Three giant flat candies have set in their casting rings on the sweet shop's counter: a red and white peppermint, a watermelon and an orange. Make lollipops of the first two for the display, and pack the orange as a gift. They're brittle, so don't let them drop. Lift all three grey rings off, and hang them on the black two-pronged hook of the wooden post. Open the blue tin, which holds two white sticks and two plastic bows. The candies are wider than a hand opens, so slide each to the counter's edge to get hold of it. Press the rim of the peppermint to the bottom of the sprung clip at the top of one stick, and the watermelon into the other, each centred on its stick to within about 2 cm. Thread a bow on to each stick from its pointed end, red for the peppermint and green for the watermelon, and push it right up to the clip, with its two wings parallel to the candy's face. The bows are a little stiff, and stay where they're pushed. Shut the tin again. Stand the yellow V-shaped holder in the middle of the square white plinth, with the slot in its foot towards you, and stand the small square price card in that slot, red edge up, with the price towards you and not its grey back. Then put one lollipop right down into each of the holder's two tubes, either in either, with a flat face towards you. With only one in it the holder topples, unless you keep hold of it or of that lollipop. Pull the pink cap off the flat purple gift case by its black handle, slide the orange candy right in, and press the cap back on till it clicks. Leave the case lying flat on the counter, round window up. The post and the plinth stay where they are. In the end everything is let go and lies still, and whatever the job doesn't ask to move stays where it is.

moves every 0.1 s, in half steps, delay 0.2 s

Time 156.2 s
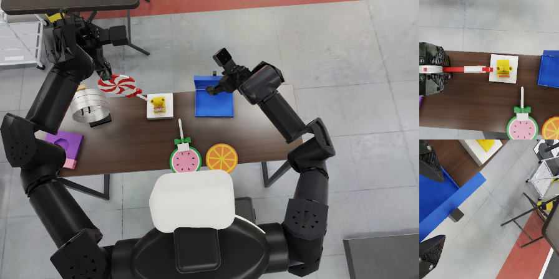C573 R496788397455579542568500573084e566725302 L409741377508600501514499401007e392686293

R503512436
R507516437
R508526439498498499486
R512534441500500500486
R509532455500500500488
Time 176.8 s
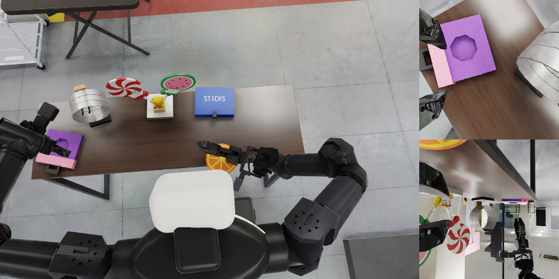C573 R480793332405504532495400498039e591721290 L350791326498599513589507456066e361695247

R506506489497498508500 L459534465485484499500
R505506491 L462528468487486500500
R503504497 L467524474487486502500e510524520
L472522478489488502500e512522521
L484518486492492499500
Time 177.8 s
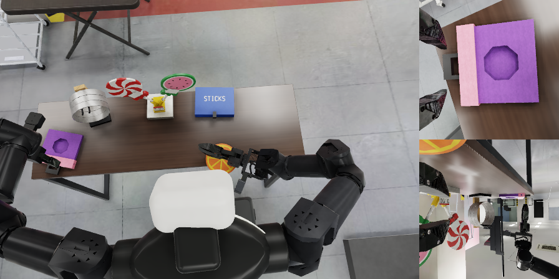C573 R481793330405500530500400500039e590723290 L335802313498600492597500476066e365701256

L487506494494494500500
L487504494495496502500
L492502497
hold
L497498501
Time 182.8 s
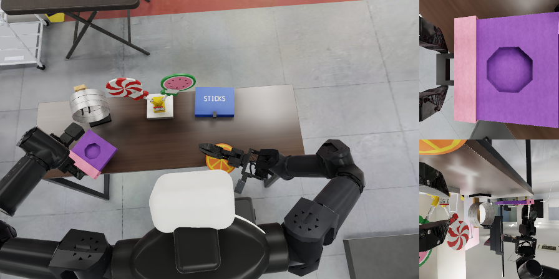C573 R482793330405500530500400500039e590723290 L364802305496599490582497442052e361699247

L562490522502526501490
L564490524502524501490
L562488528502526501490
L560490527503526499490
L557490530504526501490
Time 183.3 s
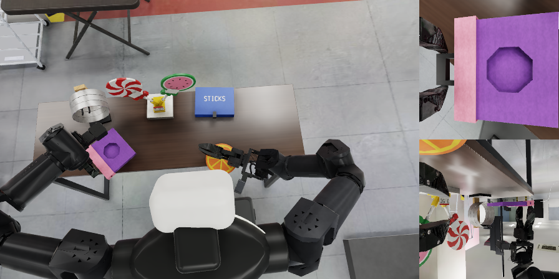C573 R482793330405500530500400500039e590723290 L380800310494600492567498426052e363700252

L560490534504526501490
L560490534502526501490
L556492534502526501490
L559492537504526501490
L555490536504524501490
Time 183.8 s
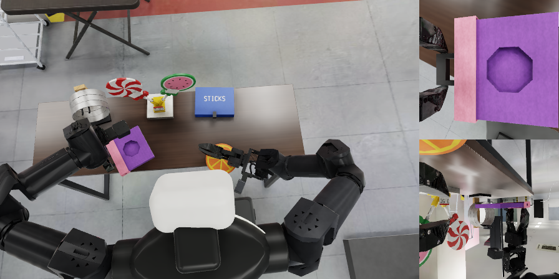C573 R482793330405500530500400500039e590723290 L396799316494600494548498412052e367701261

L556490541504526501490
L554492544504526501490
L551492543501524503490
L548492544503524503490
L551492549504526501490
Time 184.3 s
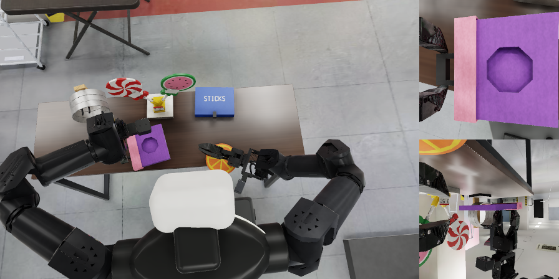C573 R482793330405500530500400500039e590723290 L411797325493600496527498404052e373700272

L548492544501524503490
L544492549503526503490
L546492550503530503490
L527494537503522503490
L522494533503522503490
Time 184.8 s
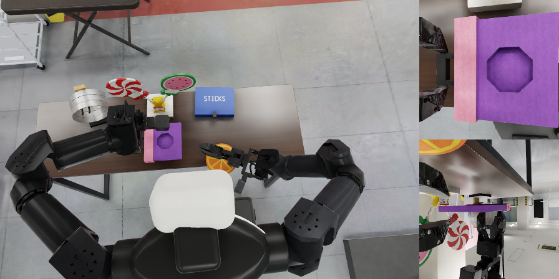C573 R482793330405500530500400500039e590723290 L425796335492600499503499400052e382698283

L520496533503524503490
L519494530503522503490
L512494525503520503490
L511494523503520503490
L508496520501518503490
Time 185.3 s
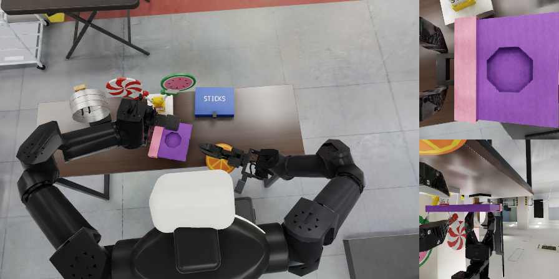C573 R482793330405500530500400500039e590723290 L432796341490600501482499402052e387695288

L507496517502516501490
L506496513504508501490
L509496505
L512496502
L510496501
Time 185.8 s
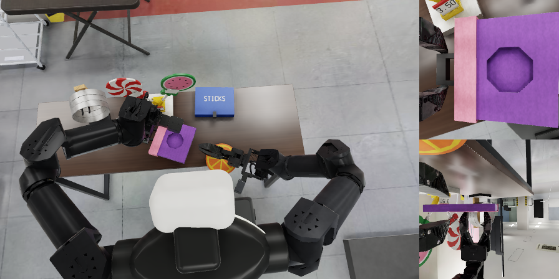C573 R482793330405500530500400500039e590723290 L435796344489599503470499405052e389694290

L505496504
L502498505
L502498507
L502496507
L501496504
L501498504
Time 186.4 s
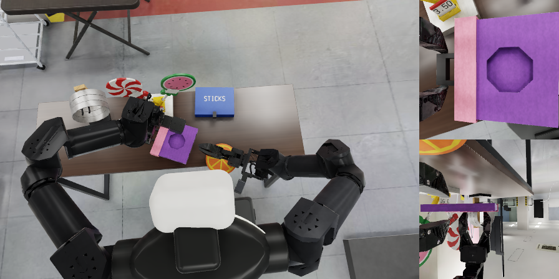C573 R482793330405500530500400500039e590723290 L437796343489599503470500405052e390694290

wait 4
R483502500
R467502503496500499500
R458500505
R466496507
R471496509
R485498507
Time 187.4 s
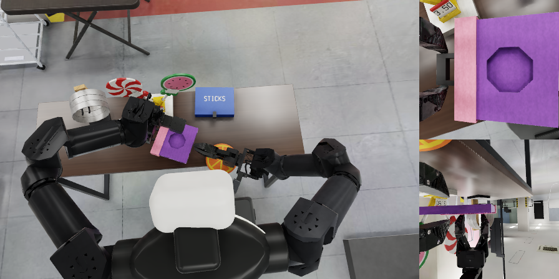C573 R476794330405501530500400502039e587724291 L437796344489599504470500405052e390694290

R485498506
R485500507
R483498507
R483498507
R483498507
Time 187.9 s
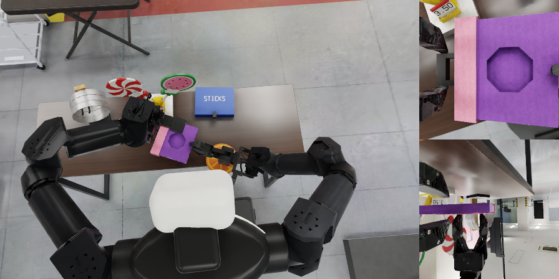C573 R472794332405501530500400502039e585725292 L437796344489599504470500405052e390694290

R485498506
R492498504502500501461
R497500503502500501461
R497498501500500500469
R496498499500500500486
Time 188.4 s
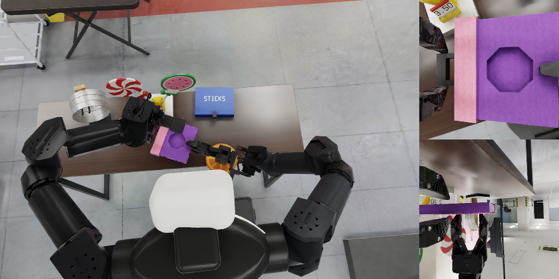C573 R470794333405501530500400501023e583726293 L437795344489599504470500405052e390694290

R496498499500500500486
R498500499500500500486
R498500499
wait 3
R506498496 L496500501
R513498494 L490500503
R524498491 L484500503
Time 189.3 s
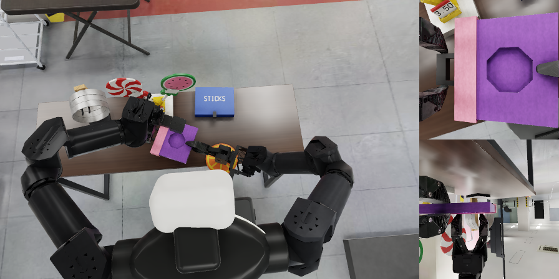C573 R470794333405501531500400501015e583726293 L437795344489599504470500405052e390694290

R533500490 L477502507
R542502489 L474502508
R543502487 L479502505
R555496487500502500490 L497522497499498497490
R569490490500506500490 L507544492498496495490
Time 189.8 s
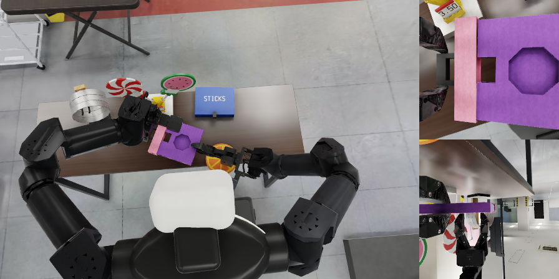C573 R476794331405501531500400501015e587724291 L434795345490599504469501405052e388694290

R553494495 L507538486
R544494513500504500490 L511536487498498495490
R551490530502504501490 L513544492498498493490
R556494545503506499490 L509548486496498494490
R546496544503506499490 L505542491496496492490
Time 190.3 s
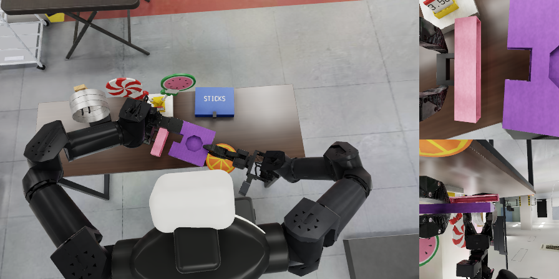C573 R487792329406500533501400502015e594721288 L436802345493600504471502404052e389697289

R532494541e508496494 L502532494498496493490
R527494539501504498490 L498524495
R520498528 L498516495
R517500519500504500490 L499514497
R516498520 L501514496499500497490
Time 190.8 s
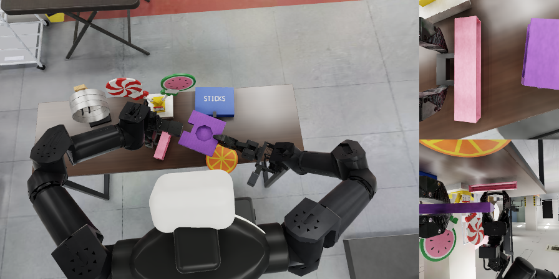C573 R496790339407501536500400501015e596718287 L437811343498600502473501404052e390703288

R511498517 L499512496
R510496514502502501490 L497510497
R510496514 L497512497
R510498514502504501490 L499512497
R509496516 L501508496
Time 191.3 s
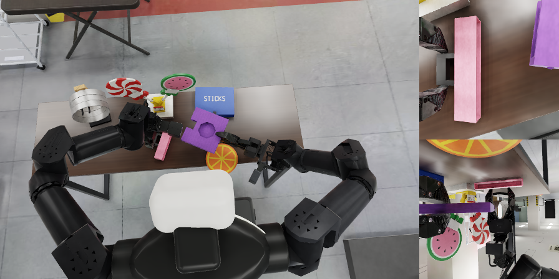C573 R499790342407500538500400501015e596718287 L437813344499600502473502404052e390704288

R510496514 L499504496
R511498512 L499504496
R507496511 L499504496
R504496506 L499504496
R502498505 L499504496
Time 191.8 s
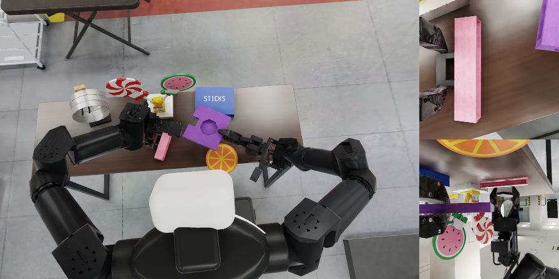C573 R501790344408500539500400500015e596718287 L437814344499600502473502404052e390705288

R503498503 L499504496
R503498503 L499504496
R503498503 L499502496
R503500503 L501502496
L501504496
L499504496
L499502497
L499502497
L501504496498500499517
L499504497498500499517
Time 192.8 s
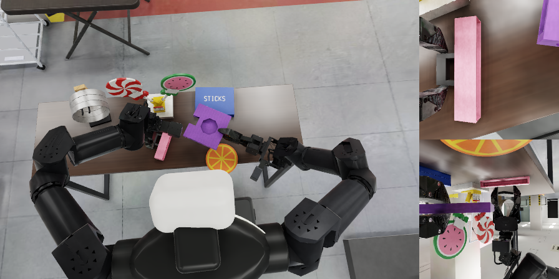C573 R501790345408500539500400500015e596718287 L437814344499600502473502404052e390705288

L499502497498498499515
L499498502500498500508
hold
hold
hold
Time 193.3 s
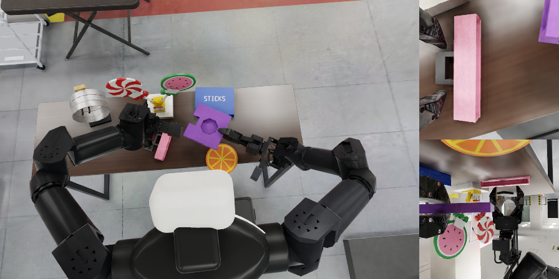C573 R501790345408500539500400500015e596718287 L437815343499600501474501404068e390705288

hold
L500474500503502499500
L501448498505502498500
L510442495518506489494
L524448487531510483494
L532464469533510480491
L542472464531512479493
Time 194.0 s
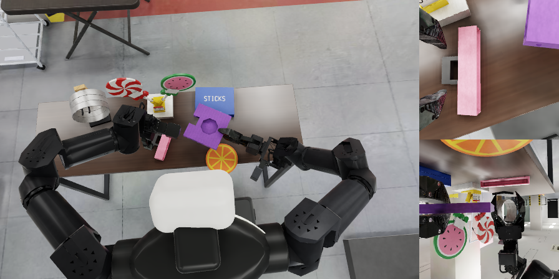C573 R501790345408500539500400500015e596718287 L439805343505599511471512405066e384702283

L544484458530512481491
L544490458530512481493
L545500450528512480491
L542504451528510480493
L543510449528510480491
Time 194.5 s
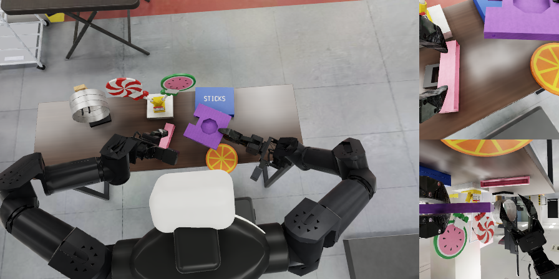C573 R501790345408500539500400500015e596718287 L450799336525589539467546417054e372703269

L545514450528510480493e486534449
L544518447528512480491e493536453
L543518449528512480493
L538522452527510482492
L540524452527510482494
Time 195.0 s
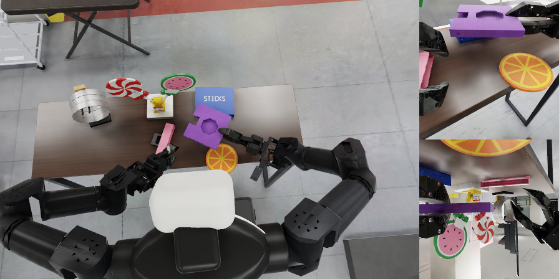C573 R501790345408500539500400500015e596718287 L462799327544569557470571436043e368710257

L544526452529512483500
L542528453529512483500
L542528451528512480500
L541528455527510482500
L523522470516506491500
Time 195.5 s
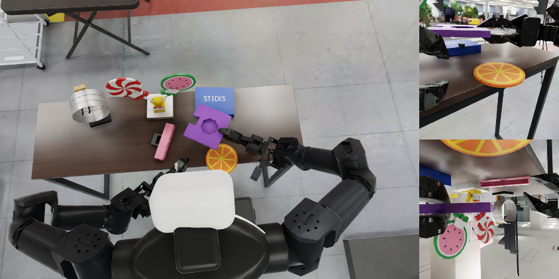C573 R501790345408500539500400500015e596718287 L474802317561538569482592466035e372721254

L522518472513506492500
L525510477518506489500
L529514472517508489500
L515510480511506493500
L512510485508504494500
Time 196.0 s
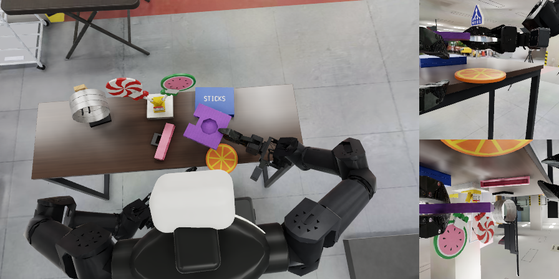C573 R501790345408500539500400500015e596718287 L481806310569517570491598485035e379731254

L513506486511504493500
L515504488510504495500
L512504489508502496500
L512502489508502494500e515518488
L510504489508504494500
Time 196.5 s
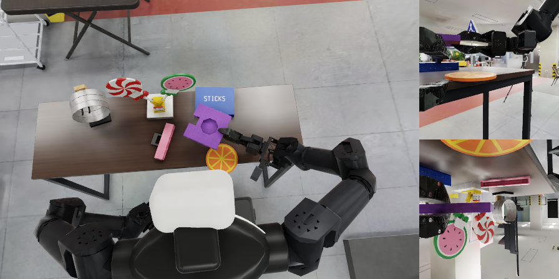C573 R501790345408500539500400500015e596718287 L484807307572508569496600493035e383736253

L508504490508504494500
L506502496
L503502497
hold
hold
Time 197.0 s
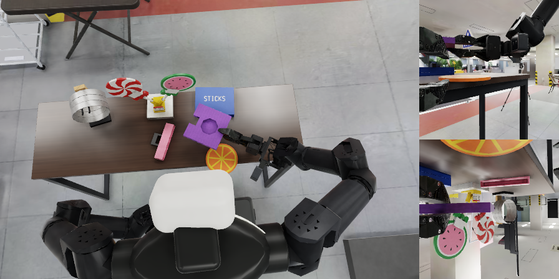C573 R501790345408500539500400500015e596718287 L487808305574500567500600500035e387739252

hold
L504506501
L505514504
L506516506
L506518508
L506518508
L506516508
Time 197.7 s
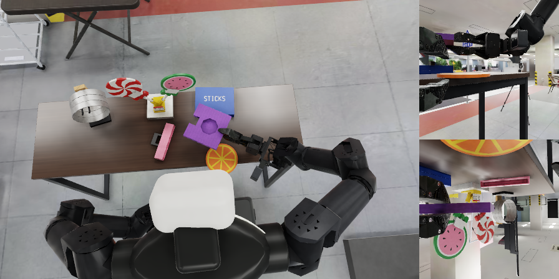C573 R501790345408500539500400500015e596718287 L488810305574500567500600500035e389741253

L507510509
L512504513
L514502513
L514502515
L511502517
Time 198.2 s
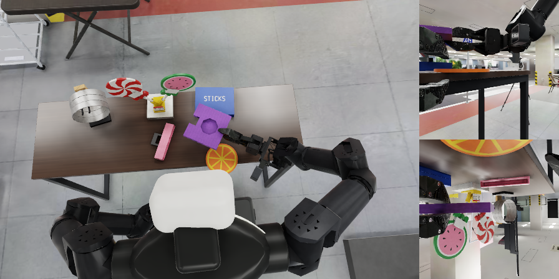C573 R501790345408500539500400500015e596718287 L490813308574500567500600500035e392743254

L511500517
L512500515
L512500515
L510500514
L510500514
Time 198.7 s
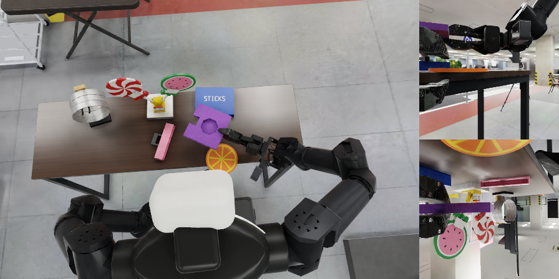C573 R501790345408500539500400500015e596718287 L494813310574500567500600500035e395744255

L510500514
L510500514
L505500510
L501500504499498502465
L499502504499498502465
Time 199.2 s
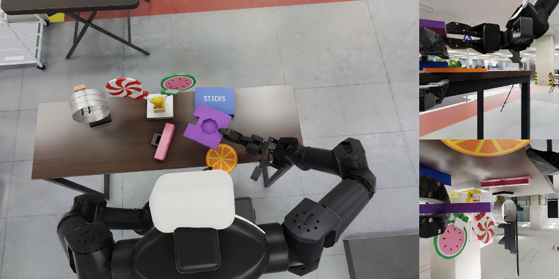C573 R501790345408500539500400500015e596718287 L496813313574500567500600500035e397744257

L499500502500500500474
L497500501500500500493
L499500502500500500494
L499500502500500500494
L499500502500500500494
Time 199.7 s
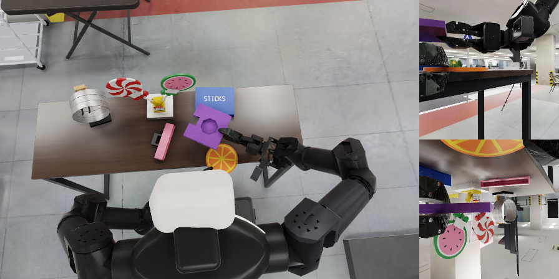C573 R501790345408500539500400500015e596718287 L496813314574500568500600500007e396744257

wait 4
L492472497500504500494
L484444497500508500494
L460448494500512500494
L442464490500516500494
L439480492502514501494
L439482492502516501494
L436486488500518500494
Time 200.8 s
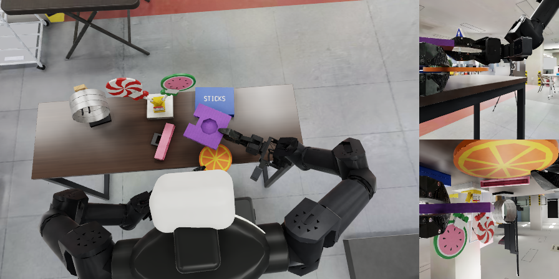C573 R501790345408500539500400500015e596718287 L488804312580500560500600499007e385734258

L431492497501514503494
R503492473500488500490 L434494494501514503494
R505486449500476500490 L432492489502516501494e474472491
R508488452501476498490 L434494494501514503494e478476490
R509486448501476498490 L436494497501514503494
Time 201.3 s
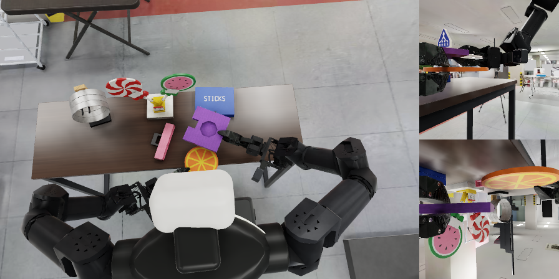C573 R501789341406499533501400500015e597717288 L472800309588500547501600499007e377725259

R511484438500474500490 L434490494502516501494
R507490460500484500490 L456498498501510503494
R505498468500486500490 L465500498501508503494
R505502455500478500490 L461494491500514500494
R505504472501486498490 L467500497499508502494
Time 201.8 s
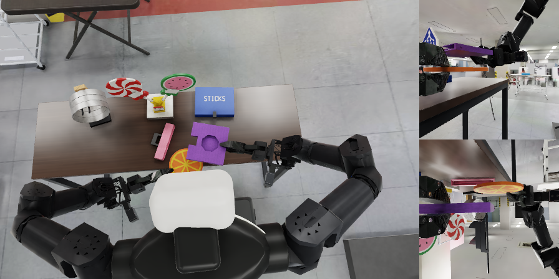C573 R502786328401500514500400500015e598713288 L458798307593500537500600500007e373720258

R505508480501488498490 L473500499501506503494
R505512472500484500490 L472496490500510500494
R503512478500486500490 L475498498500508500494
R502514488500488500490 L482500498500508500494
R503516491500486500490 L486498493500510500494
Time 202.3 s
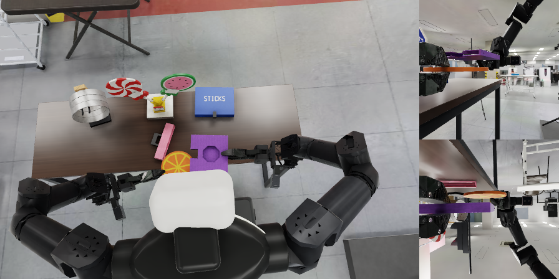C573 R504788320400500499500400500015e596714290 L450797306596500529500600500007e373718260

R502512494501492498490 L486500497
R503512499501494498490e490510503 L490500499502504501494
R504512495500490500490 L489500494500506500494e501504498
R501512498500492500490 L491500495499506502494
R501512498501492498490 L490498499500506500494
